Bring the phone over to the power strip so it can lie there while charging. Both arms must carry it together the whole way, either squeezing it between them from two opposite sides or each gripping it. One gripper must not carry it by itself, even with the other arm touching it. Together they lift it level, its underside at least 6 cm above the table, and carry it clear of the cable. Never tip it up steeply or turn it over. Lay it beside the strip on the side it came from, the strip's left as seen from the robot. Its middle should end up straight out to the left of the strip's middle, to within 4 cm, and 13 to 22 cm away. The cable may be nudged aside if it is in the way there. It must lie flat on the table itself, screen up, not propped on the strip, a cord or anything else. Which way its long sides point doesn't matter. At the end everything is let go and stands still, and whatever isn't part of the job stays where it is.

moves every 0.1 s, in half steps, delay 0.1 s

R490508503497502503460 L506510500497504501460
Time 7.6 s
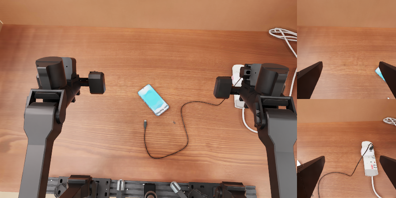C569 R568659329503567574600501495086 L442656333503564576600499497087

R483516506492506505460 L515520499495508502460
R459538513481512512460 L532542499490516505460
R444554518472518518460 L547560500485522507460
R428572523466524524472 L559580500481530510473
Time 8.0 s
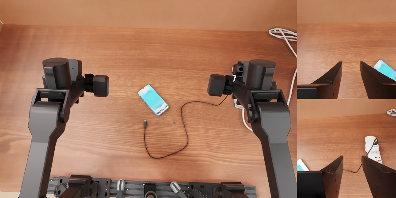C569 R562664331503574567599505490021 L447662333507568573599500490020

R420580526461526526486 L566590499479534511487
R413582528460526528500 L571594498477534511500
R411580527461526526500 L571594498476534513500
R412582525459528525500 L571594498478536513500
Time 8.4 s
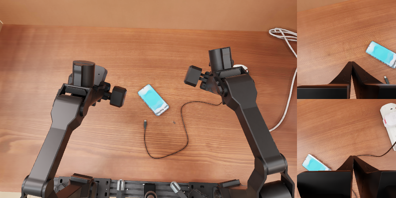C569 R546680336500590544594515469000 L460680332517580558594504467000

R411582527458528527500 L571594498479536511500
R411580527458528527500 L571594498477534511500
R413580528460526528500 L570592500477534511500
R412580525460526528500 L568592499477536511500
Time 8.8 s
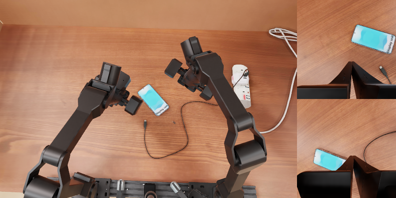C569 R529697341490598517582518446000 L474699331522589539583504444000

R409580527460526528500 L571592498477536511500
R425566524464524523500 L558578500481530510500
R440554519472518519500 L547562500486522508500
R462534512483512513500 L530538500492514505500
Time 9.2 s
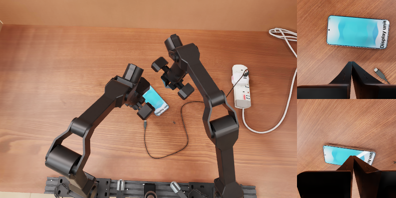C569 R513712346475597495568514428000 L487716331523595520568499427000

R474522507489508507500 L521524501495510502500
R488508504495504502500 L509508503
R496502501
hold
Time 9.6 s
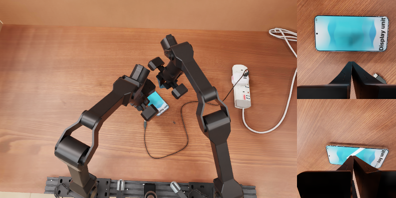C569 R509716347470595489564511424000 L490721330522596515564498423000

hold
hold
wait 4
R501504498 L501504498
R503512499497500497500 L504506499
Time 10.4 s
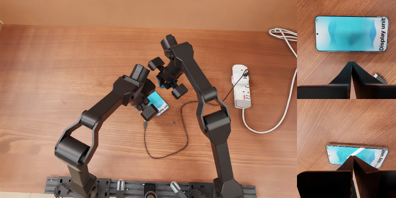C569 R509716347470595489564512424000 L490721331522596516564498423000

R506528496492500493500 L506516500497500501500
R508540495488500491500 L507524498
R506548496490500492500 L504528499
R504546499495500496500 L503528499499500502500
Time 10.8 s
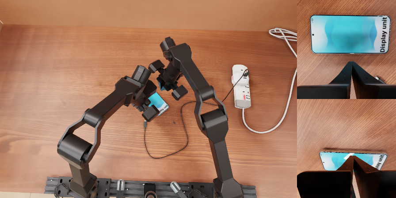C569 R510722346474595484565505424000 L492724330522596515563497422000

R503536499 L502526501
R500526500 L500522500
R500516500 L500518500
R500512500 L498514499
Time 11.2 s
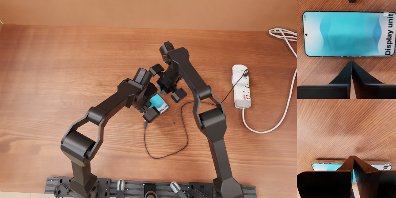C569 R510729346475595483565503424000 L492729330522597514563498422000

R500512500 L498510499
R500508500 L498508499
R500508500 L500508500
R500508500 L498508499
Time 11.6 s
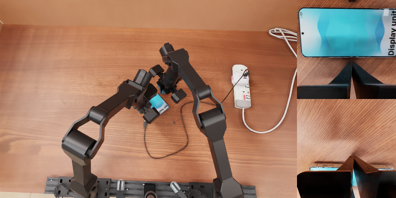C569 R510730345475595483565503424000 L492731330521597514563498422000

R500506500 L498506499
hold
R500504500
R500504500
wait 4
R495502496 L498502499
R490500492
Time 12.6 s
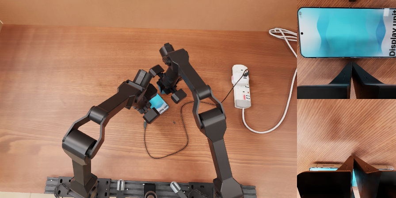C569 R510731345475595483565503424000 L492731330522597515563498422000

R487502489
R486502486
R488502487 L502500501
R489502490 L503500503
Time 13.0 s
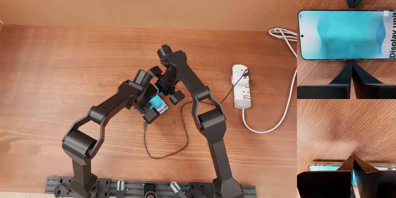C569 R508731344476596484565504424000 L492731330522597514563498422000

R489502490 L503500503
R487504489 L504500506
R487502489 L506498507
R486502486 L504498506
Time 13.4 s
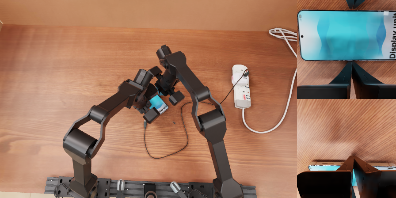C569 R508731344477596486564504423000 L492731330521597513563497423000

R487490489 L504486506
R487476489 L504470506
R489452490502498505500 L505448504
R490434492504498508500 L506426507
